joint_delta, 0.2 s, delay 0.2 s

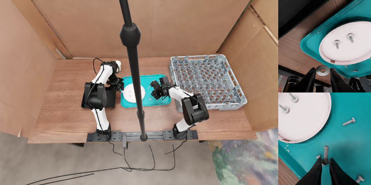R joints 17 88 45 -21 -22 -17, 308 -93 70, 31 48 -82, 65 -74 -18, 10. L joints -9 110 90 -79 19 -62, 315 150 123, -19 -31 -93, 83 -56 2, 20. Camera -187 10 989, 49 0 -87, -2 -100 -2

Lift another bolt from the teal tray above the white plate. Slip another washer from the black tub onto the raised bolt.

R549413363677438560490 L432538557477609405489
